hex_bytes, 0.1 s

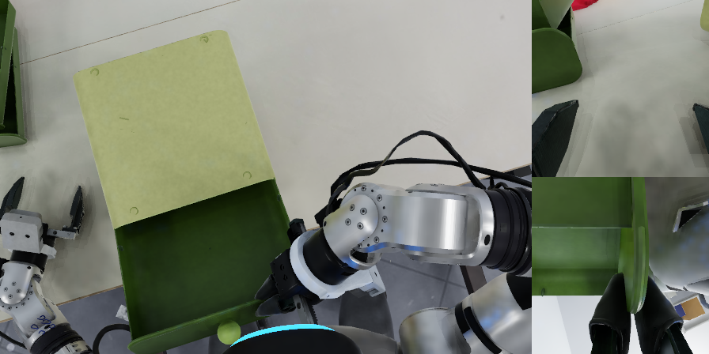R -3 552 -44, -55 70 -45, 28 -35 -89, 3. L -333 800 114, 10 25 96, 98 14 -14, 82. Camera 824, 0 99 16, 100 0 0

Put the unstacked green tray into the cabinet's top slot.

8227C68298437F77C2FFF800800800800800800000
